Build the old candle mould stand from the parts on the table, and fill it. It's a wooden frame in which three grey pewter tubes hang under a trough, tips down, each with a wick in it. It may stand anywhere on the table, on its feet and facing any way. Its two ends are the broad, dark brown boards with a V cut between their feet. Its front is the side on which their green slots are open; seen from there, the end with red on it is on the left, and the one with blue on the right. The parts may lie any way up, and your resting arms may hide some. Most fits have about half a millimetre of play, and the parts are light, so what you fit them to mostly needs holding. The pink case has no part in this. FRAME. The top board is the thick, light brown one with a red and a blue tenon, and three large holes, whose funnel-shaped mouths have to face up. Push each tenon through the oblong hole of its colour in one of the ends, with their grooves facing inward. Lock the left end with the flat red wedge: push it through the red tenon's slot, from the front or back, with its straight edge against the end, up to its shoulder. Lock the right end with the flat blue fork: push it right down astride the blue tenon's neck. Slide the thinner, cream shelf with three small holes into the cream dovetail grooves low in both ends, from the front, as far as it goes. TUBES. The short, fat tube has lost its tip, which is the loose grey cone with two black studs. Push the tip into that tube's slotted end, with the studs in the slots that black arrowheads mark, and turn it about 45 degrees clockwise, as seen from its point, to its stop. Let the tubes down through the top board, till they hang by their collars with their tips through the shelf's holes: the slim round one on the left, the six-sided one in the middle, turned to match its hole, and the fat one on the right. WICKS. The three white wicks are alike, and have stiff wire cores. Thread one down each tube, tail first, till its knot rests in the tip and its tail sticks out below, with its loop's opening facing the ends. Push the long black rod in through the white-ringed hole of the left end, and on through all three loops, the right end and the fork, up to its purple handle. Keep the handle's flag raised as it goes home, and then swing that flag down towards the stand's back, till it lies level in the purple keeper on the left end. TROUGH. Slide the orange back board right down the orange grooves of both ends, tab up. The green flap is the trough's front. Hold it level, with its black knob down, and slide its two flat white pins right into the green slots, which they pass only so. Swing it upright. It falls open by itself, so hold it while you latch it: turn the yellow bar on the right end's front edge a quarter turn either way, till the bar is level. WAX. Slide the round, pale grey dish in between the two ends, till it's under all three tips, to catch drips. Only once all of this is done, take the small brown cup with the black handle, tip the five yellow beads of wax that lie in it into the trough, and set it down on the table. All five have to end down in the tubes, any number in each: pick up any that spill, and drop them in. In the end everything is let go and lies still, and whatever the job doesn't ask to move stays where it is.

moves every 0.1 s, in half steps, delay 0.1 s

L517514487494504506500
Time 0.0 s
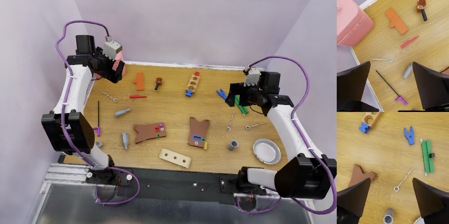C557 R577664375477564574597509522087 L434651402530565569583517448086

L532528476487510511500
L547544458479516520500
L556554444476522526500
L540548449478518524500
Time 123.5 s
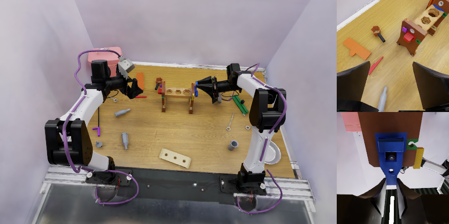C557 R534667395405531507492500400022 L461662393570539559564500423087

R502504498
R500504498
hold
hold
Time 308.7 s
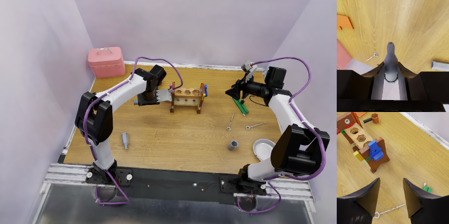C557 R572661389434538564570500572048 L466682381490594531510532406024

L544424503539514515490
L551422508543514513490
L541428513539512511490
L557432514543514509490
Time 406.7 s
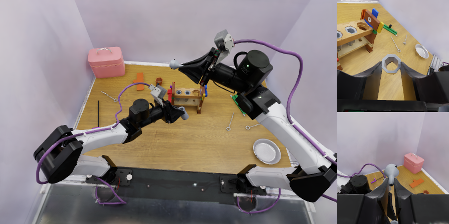C557 R507597357410485541542500591011 L512661358584506554550453427037

R490504505500496506490 L463432543489486465490
R492506505 L457428543491486463490
R494502504 L455424541491488461490
L457426539493490462490
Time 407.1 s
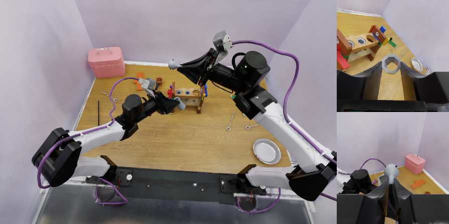C557 R506598358410484540540501591011 L506654364579498561549443434037

R502492500 L453422538493490460490
R502496500 L452420532495492458490
L454422527495494460490
L450416526497496458490
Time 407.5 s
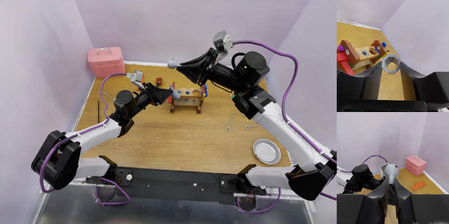C557 R506598358410482539539500592011 L499645371573488568544432441037

L449412522499498456490
L453416515501498458490
L454410507503502458490
L456404501505508456490
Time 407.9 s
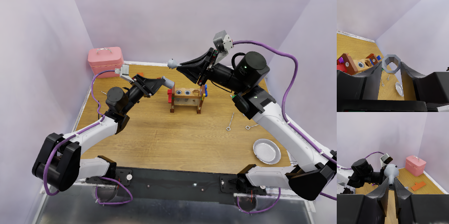C557 R506597358410482539539500592011 L490634377565475572532423445037

L462410501505508460490
L467406490507514457490
L475406482509522457490
L481426483507520465490
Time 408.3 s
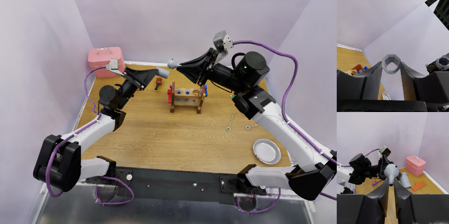C557 R506598358410482539539500592011 L484621377560461570515420442037

L487430481508522467490
L494444478506524471490
L499450480506526475490
L497464486505520482490
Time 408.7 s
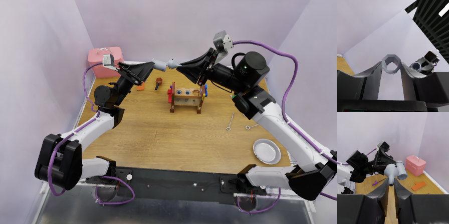C557 R506598358410482539539500592011 L482609374559447561496422437037

L495470488503518484490
L495478490501516488490
L495482492501516488490
L496486496501514490490
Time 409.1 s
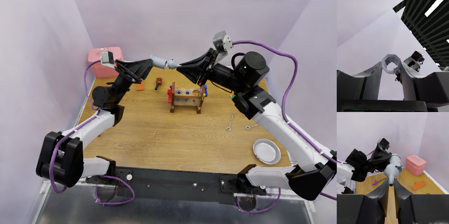C557 R506598358410483539539501592011 L482603370559440554485426435037

L498490500499512492490
L498490500499510492490
L498490500500510494490
L498492502498510494490
